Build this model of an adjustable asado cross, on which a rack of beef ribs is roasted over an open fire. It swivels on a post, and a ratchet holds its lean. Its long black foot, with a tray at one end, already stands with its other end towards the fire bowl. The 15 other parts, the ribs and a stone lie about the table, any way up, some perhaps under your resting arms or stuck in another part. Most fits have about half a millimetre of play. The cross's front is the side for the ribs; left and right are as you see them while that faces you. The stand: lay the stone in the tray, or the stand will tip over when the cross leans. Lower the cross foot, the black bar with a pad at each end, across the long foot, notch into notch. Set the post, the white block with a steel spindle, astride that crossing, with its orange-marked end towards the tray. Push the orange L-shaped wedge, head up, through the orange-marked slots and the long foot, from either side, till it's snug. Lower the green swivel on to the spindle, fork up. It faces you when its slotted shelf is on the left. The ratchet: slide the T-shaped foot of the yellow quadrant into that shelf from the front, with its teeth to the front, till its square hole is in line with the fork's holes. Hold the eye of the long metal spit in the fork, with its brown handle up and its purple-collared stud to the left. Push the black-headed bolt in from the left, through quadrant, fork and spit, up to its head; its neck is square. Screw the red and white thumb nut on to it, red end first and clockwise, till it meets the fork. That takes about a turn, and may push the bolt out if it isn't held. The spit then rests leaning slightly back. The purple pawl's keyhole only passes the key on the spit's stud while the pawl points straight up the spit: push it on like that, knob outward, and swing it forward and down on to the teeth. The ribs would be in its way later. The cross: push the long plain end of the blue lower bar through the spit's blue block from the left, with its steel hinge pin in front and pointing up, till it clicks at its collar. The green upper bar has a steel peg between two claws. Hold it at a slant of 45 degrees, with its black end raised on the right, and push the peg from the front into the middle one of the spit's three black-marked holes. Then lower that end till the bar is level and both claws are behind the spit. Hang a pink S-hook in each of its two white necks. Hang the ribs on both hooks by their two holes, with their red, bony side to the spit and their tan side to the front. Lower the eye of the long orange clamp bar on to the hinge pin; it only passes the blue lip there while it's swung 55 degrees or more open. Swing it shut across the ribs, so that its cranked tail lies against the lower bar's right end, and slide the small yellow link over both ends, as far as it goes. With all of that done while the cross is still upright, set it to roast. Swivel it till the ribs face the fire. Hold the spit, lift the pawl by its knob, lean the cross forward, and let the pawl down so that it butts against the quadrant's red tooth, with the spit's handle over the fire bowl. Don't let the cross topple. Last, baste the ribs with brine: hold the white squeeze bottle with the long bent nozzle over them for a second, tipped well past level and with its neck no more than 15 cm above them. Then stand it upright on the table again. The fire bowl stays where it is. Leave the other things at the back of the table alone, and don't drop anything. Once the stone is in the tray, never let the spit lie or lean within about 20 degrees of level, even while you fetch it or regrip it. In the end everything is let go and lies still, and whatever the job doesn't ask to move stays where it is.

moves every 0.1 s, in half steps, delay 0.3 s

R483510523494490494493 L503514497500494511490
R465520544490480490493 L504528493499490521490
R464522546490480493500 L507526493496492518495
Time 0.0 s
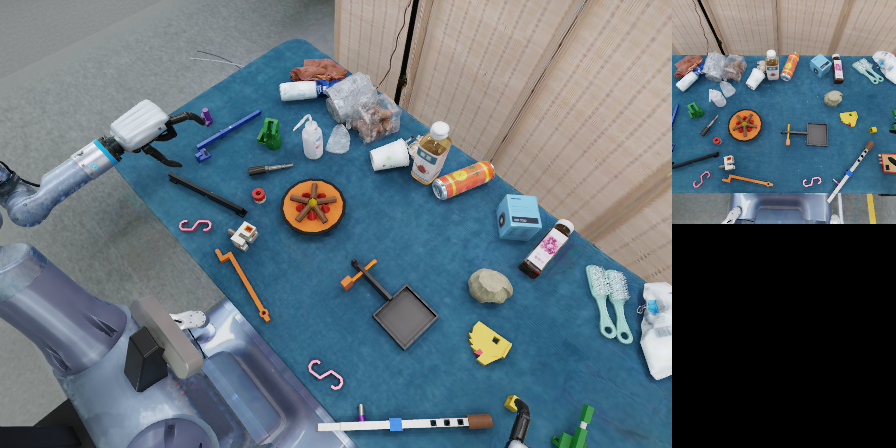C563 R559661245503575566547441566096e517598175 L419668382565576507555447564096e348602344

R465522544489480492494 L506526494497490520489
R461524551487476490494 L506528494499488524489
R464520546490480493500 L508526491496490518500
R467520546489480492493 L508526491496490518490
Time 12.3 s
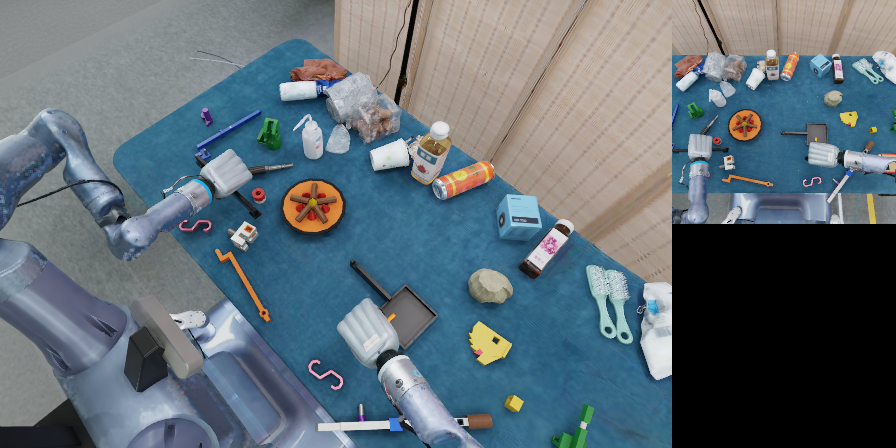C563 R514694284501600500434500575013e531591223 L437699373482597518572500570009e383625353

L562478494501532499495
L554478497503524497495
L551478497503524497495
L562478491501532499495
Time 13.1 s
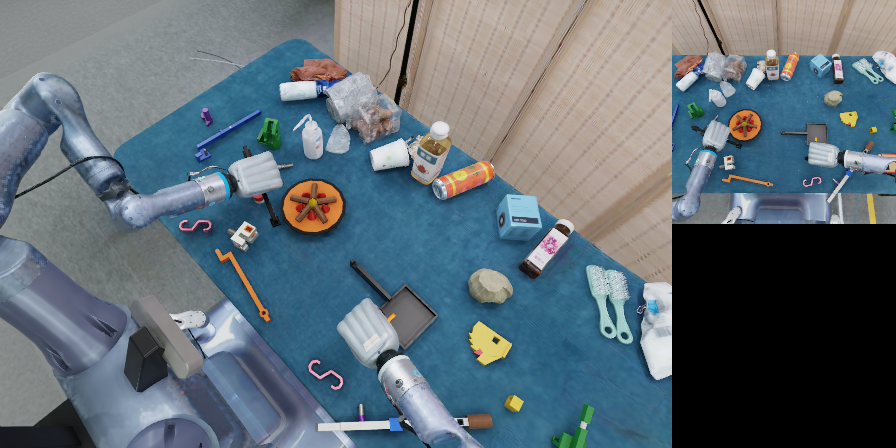C563 R514694284501600500434500575013e531591223 L457693370492597523593499538009e387612359

L548484488504526499495
L561486481501532499495
L575482472503542497495
L570486471504542499495
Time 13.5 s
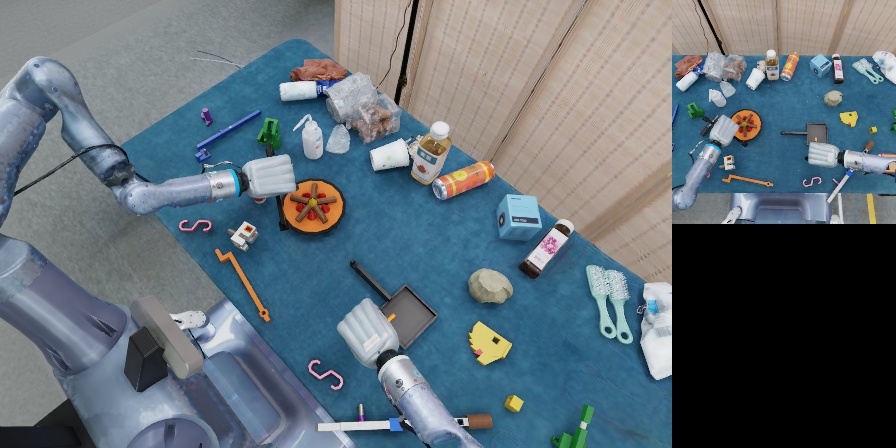C563 R514694284501600500434500575013e531591223 L466691367496597524598499520009e389607360

L567490462504542499495
L567492460504540499495
L542494474504526499495
L539498468503526500495
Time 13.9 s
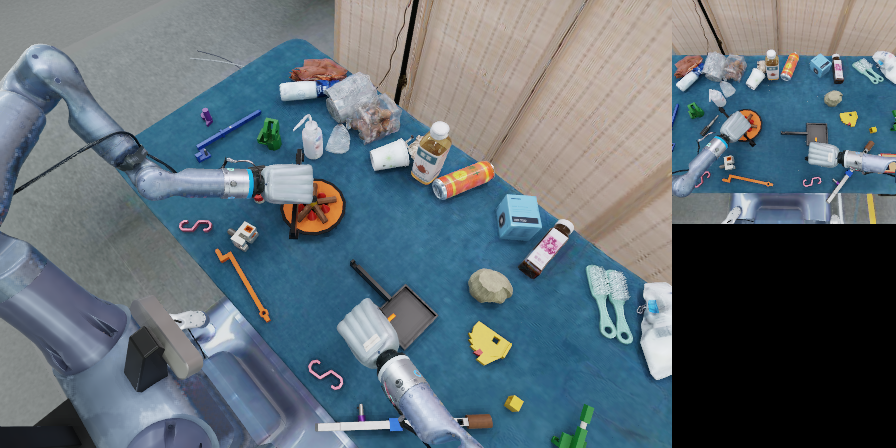C563 R514694284501600500434500575013e531591223 L479690361503597524600499494009e393602361

L548502457501532499495
L542498466504526499495
L536504463504526499495
L543508453501530499495
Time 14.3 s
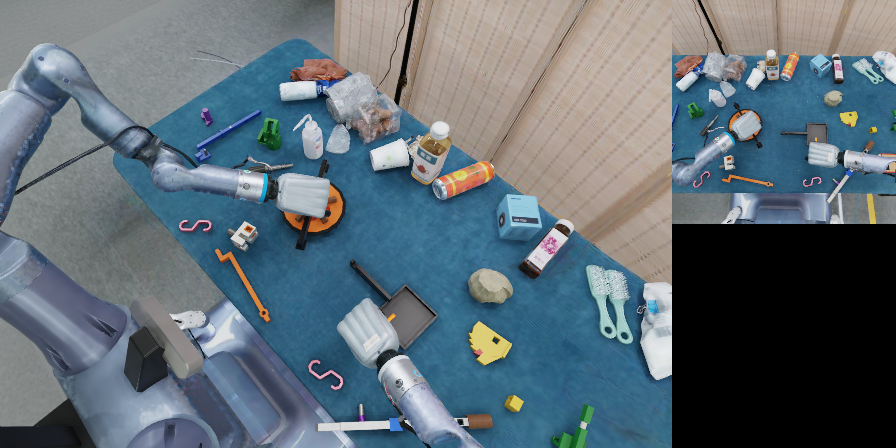C563 R514694284501600500434500575013e531591223 L487691354507597523597499474009e396603360

L538504459506528497495
L536506457508528497495
L540512447504530499495
L538508450504528499495
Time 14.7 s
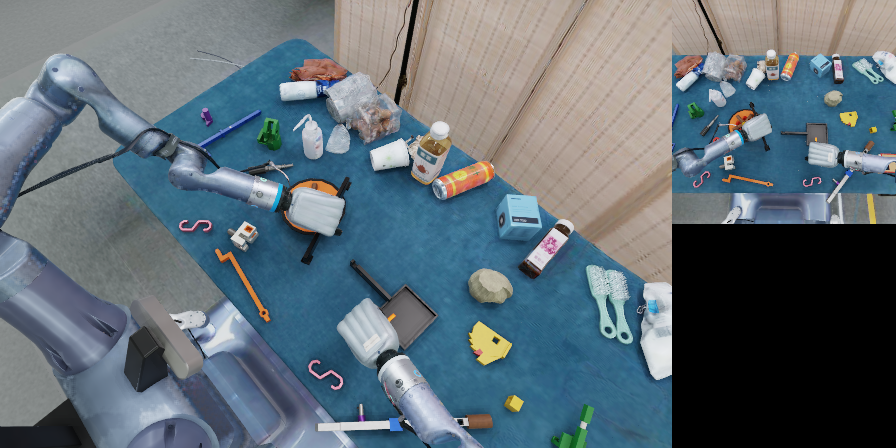C563 R514694284501600500434500575013e531591223 L494693346511597521590499457009e400606359

L538504456507528496495
L533506457504526499495
L532506456503524497495
L528502466503520497495
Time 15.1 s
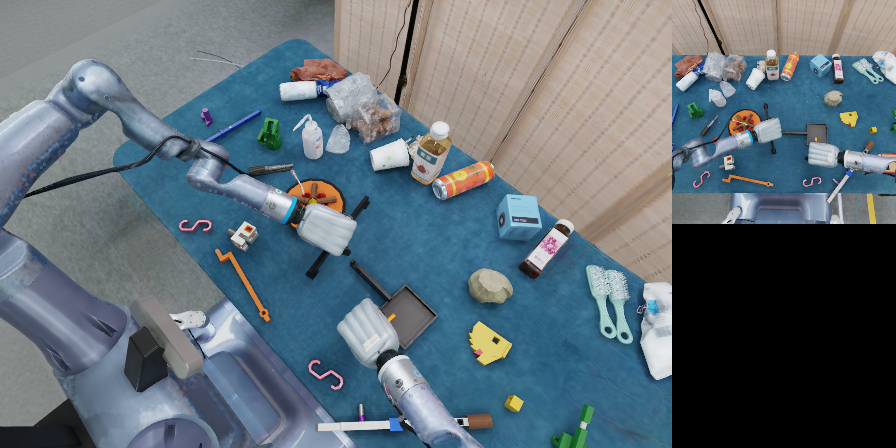C563 R514694284501600500434500575013e531591223 L500697337514597520582500442009e409606357

L519506474503516497495
L515508481503512497495
L510510484501508499495
L511506486501506499495
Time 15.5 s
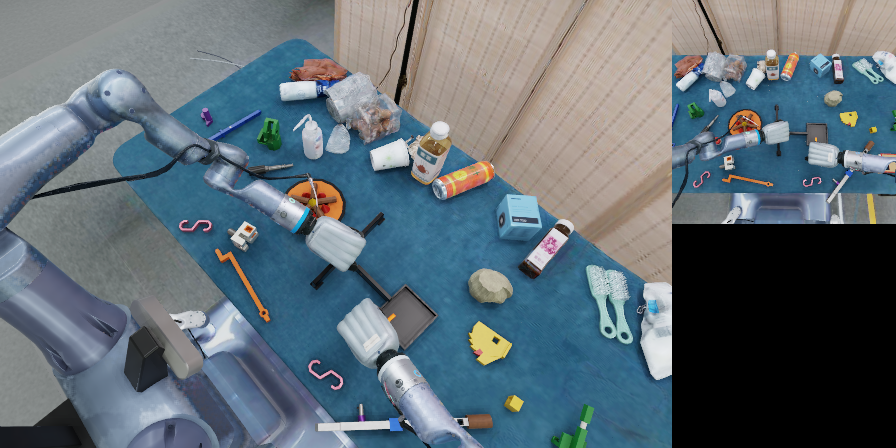C563 R514694284501600500434500575013e531591223 L505699331516597519573501432009e419606353

L511504486500506497495
L510506487500506497495
L510506487500506497495
L508502489
